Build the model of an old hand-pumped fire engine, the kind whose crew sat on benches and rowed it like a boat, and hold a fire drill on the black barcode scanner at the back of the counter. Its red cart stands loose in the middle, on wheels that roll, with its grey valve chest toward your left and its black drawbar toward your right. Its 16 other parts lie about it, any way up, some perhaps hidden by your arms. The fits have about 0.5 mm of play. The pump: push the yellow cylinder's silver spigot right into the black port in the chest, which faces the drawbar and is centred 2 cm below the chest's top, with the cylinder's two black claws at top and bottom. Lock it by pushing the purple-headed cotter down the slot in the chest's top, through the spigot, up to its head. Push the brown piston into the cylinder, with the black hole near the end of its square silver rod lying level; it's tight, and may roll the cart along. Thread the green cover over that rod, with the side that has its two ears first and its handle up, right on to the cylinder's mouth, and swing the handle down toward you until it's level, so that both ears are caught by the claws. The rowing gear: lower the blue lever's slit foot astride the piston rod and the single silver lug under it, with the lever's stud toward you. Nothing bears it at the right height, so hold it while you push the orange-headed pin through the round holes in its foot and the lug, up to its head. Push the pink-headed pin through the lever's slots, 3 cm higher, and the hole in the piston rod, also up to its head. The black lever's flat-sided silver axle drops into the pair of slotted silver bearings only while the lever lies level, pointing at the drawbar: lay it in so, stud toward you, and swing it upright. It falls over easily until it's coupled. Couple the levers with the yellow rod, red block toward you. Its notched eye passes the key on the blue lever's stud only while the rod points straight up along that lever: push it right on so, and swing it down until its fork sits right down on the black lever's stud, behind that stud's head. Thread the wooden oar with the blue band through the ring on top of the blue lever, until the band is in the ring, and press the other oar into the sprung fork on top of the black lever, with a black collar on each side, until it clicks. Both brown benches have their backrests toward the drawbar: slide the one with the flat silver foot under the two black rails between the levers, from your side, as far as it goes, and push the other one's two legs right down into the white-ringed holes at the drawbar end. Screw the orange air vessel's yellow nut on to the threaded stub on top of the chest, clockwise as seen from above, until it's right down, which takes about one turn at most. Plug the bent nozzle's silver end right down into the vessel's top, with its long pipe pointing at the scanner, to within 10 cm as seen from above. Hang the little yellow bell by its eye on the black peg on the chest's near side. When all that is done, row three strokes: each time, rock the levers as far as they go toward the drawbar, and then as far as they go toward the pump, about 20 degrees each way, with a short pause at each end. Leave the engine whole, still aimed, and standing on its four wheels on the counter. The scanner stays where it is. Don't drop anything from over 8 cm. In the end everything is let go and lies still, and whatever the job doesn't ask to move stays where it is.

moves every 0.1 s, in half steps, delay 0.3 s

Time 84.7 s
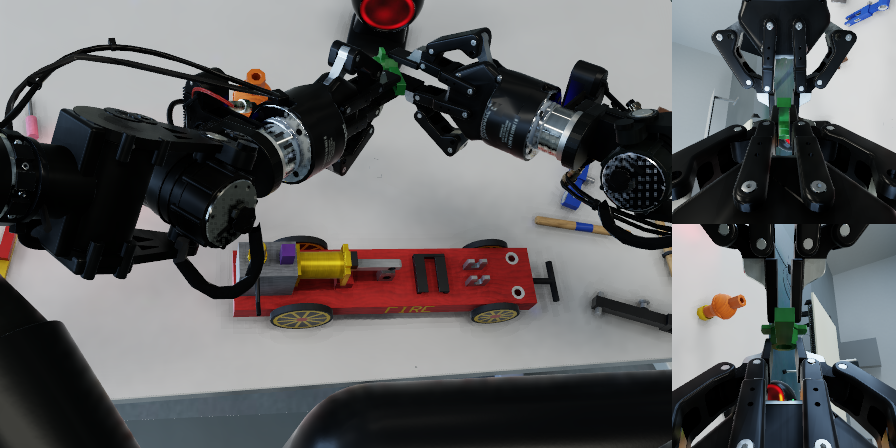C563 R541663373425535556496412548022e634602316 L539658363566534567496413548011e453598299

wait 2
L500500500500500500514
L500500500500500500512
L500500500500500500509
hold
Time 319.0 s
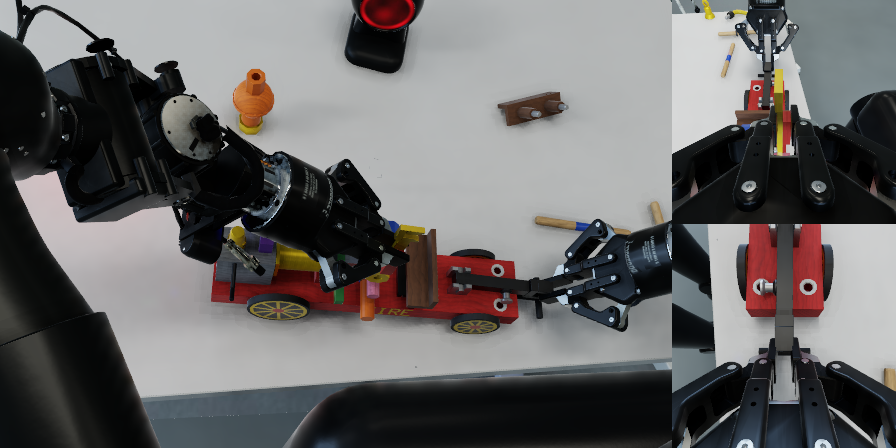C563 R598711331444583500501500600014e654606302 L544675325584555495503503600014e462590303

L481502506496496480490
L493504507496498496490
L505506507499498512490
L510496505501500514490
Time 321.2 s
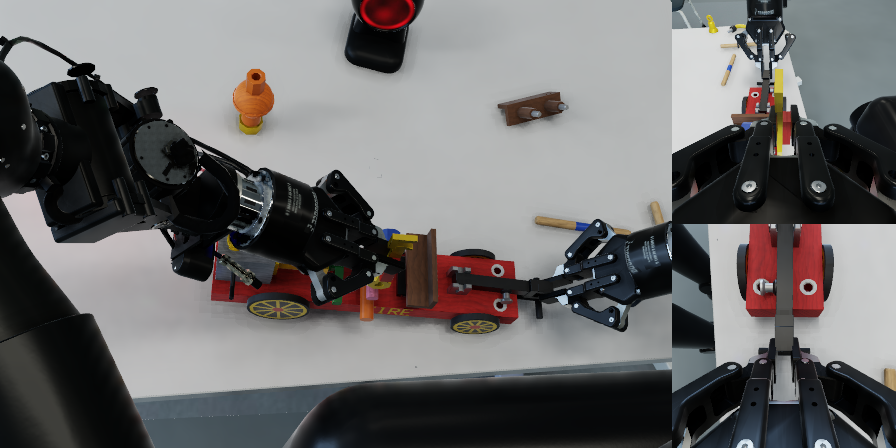C563 R598711331444583500501500600014e654606302 L543675322588548497503501600014e459593302

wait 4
L498500498
L498500502
L500500504
L501500506
L501500506
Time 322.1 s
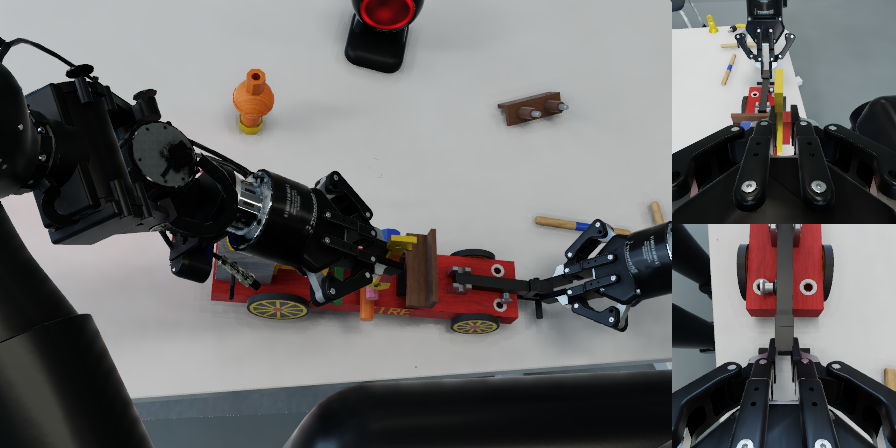C563 R598711331444583500501500600014e654606302 L543675322588548497502501600014e459593302

L501500506
L502502504
L502502504
L502502502
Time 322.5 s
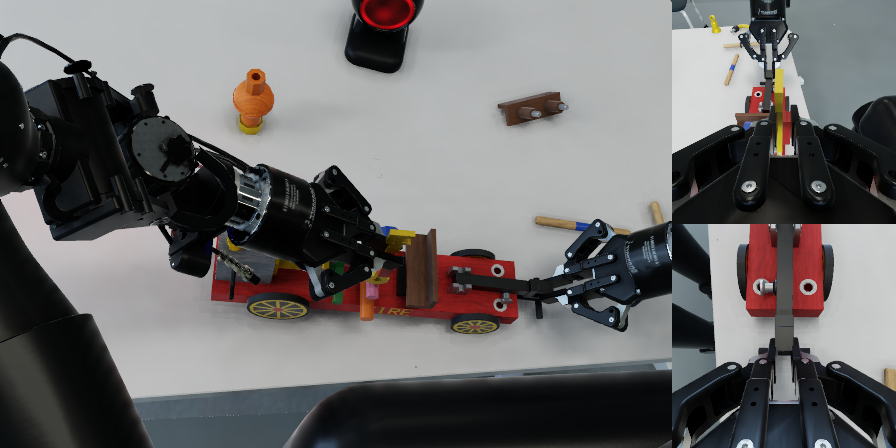C563 R598711331444583500501500600014e654606302 L543675324588548498502501600014e459593302

L500502504498500496490
L496504504499500494490
L492504503497500488490
L490504501498500482490
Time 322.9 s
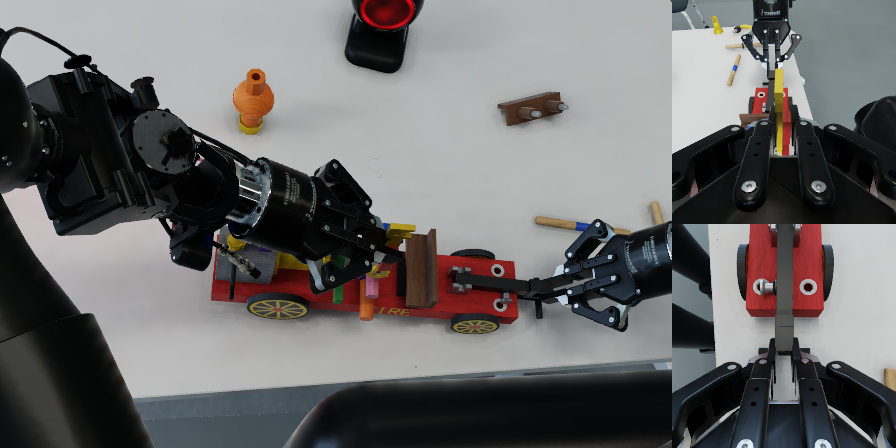C563 R598711331444583500501500600014e654606302 L543674325588548498502500600014e459593302

L488506503498500484490
L500506502498498502490
L508504503498498520490
L500500500500500500490
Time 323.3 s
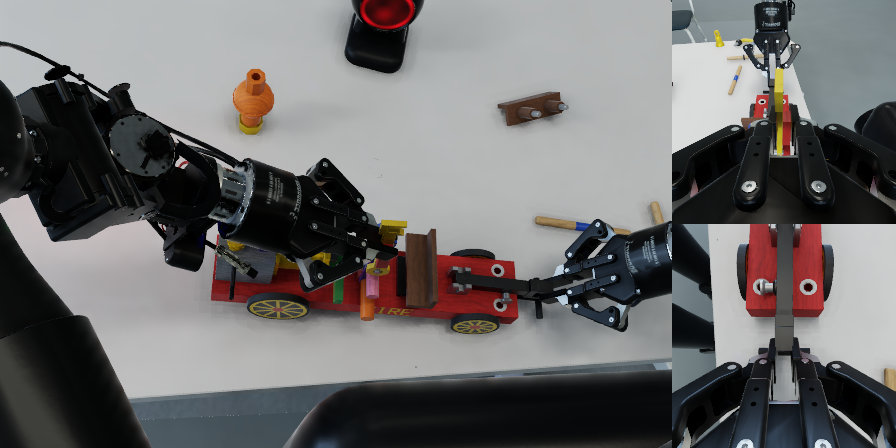C563 R598711331444583500501500600014e654606302 L542674326591540497503500600014e458597302

L500500500500500500490
L500506496497498506490
hold
hold
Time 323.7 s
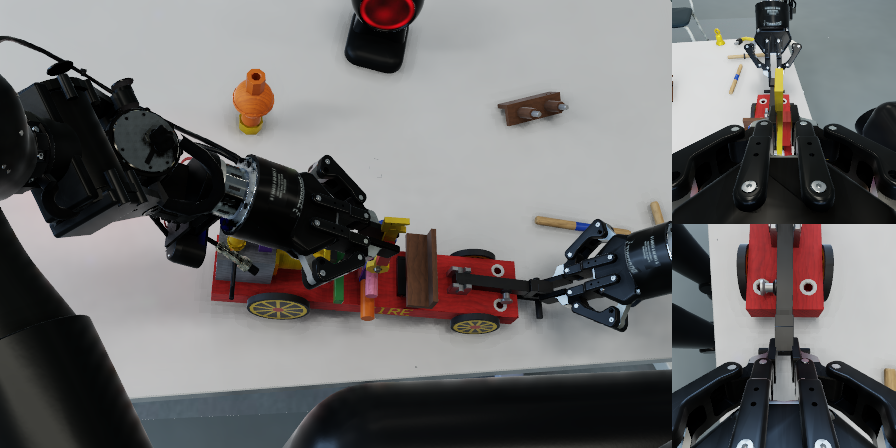C563 R598711331444583500501500600014e654606302 L542674326591541497503501600014e458597302

hold
hold
L502502498
L502504498500502504490
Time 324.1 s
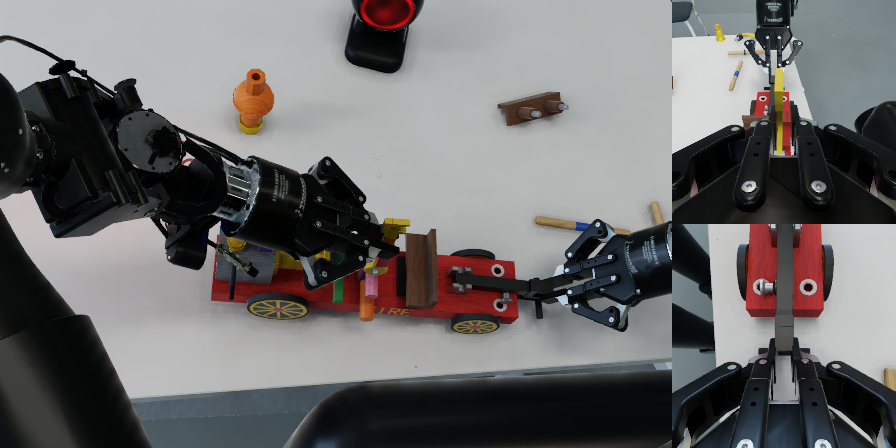C563 R598711331444583500501500600014e654606302 L542674326590543498502502600014e458596302

L504502500499502506490
L502502500499502506490
L502504500499500506490
L502504500501500506490
L501504492
L499504486
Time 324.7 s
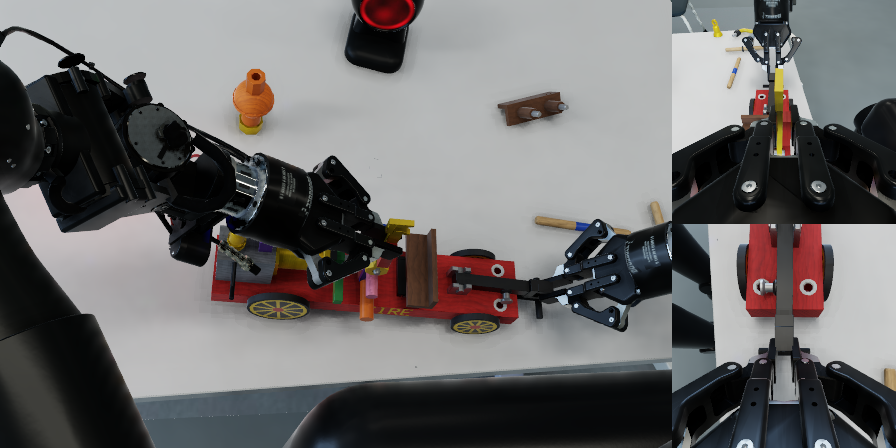C563 R598711331444583500501500600014e654606302 L543674326589546497503502600014e460595303

L497504490
L497502494
L496502498
L496502498
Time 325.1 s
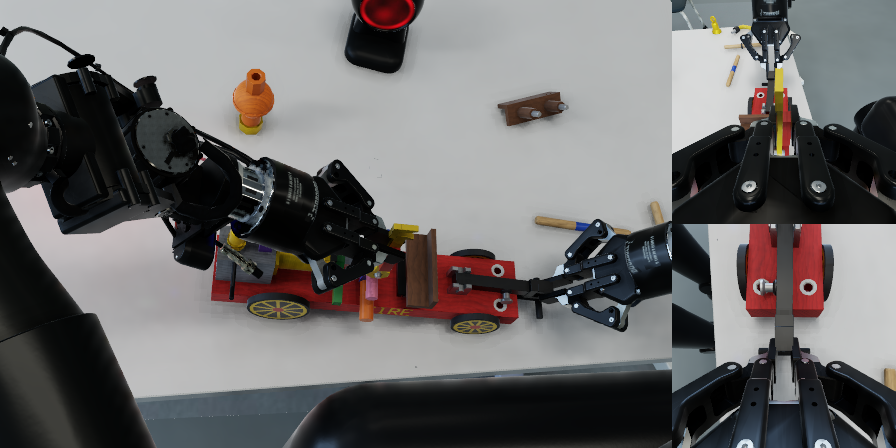C563 R598711331444583500501500600014e654606302 L544675325588548497503501600014e460593303

L498502500
hold
hold
hold
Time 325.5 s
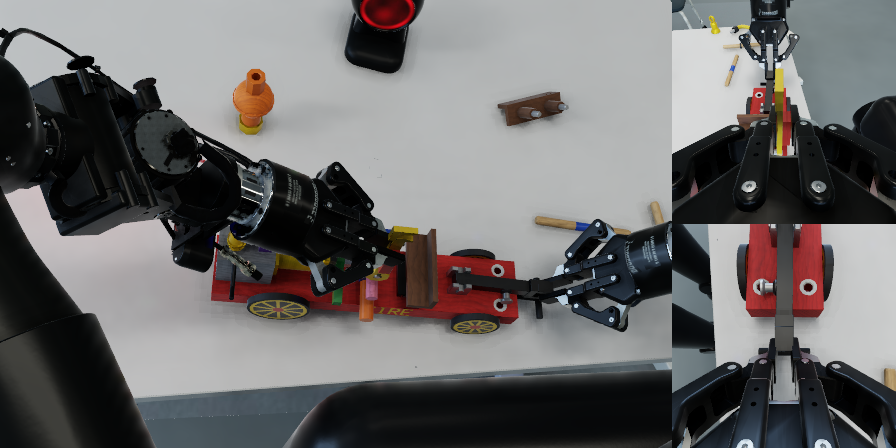C563 R598711331444583500501500600014e654606302 L543675325588548497503501600014e460593303

L498502500
hold
L498502502
L500502504
L506502505499500508490
L512502505498500518490
L500500500500500500490
L500500500500500500490
hold
